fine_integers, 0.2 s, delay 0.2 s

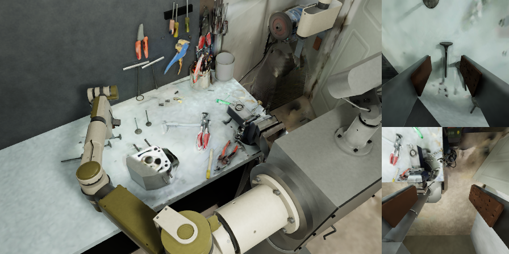R 425 -380 418, -3 1 -100, -2 -100 -1, 84. L 720 366 68, 18 -8 -98, -90 39 -20, 45. Camera -121 442 1069, 54 -31 -78, -50 -86 0
42517,-38046,41796,-31320,353,485,8400,72040,36563,6829,-16513,25320,-2611,4492

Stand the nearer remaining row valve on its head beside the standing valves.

42534,-38055,41805,-31316,363,485,8400,72082,36357,5576,-16309,25448,-2622,1532
